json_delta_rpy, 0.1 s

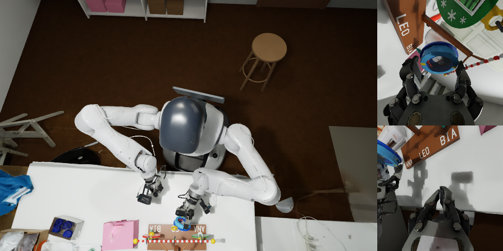R 360 -84 131, 53 36 -77, -1 -90 -43, 0. L 456 78 171, 92 -18 -34, 38 47 80, 85. Camera 328 77 1340, -31 -8 -95, -25 97 0

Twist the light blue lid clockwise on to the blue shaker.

{"left": {"position": {"x": 3.4, "y": 0.1, "z": -0.1}, "rotation": {"roll": -0.6, "pitch": -0.3, "yaw": 0.8}, "grip": 0.37}}
